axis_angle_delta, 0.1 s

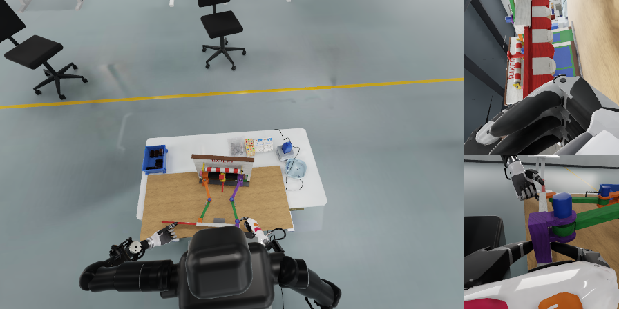R 215 -54 159, 8 96 -26, 100 -7 6, 17, tips -24 124 188, -26 164 194, -32 130 140, -50 131 137, -69 135 136. L 248 276 107, 65 -75 13, 21 2 -98, 39, tips 25 118 191, 27 176 196, 33 132 138, 50 134 137, 68 137 134. Camera 8 -25 1314, 49 -1 -87, -2 -100 0

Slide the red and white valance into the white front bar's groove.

right position: 0.0 0.0 0.0; rotation: -0.62 0.49 -0.61 0.1; gripper: 0.0; thumb: 0.0 0.0 0.0; index: 0.0 0.0 0.0
left position: -0.1 -1.5 0.0; rotation: 0.04 -0.10 0.99 0.5; gripper: 0.0; thumb: 0.0 0.0 0.0
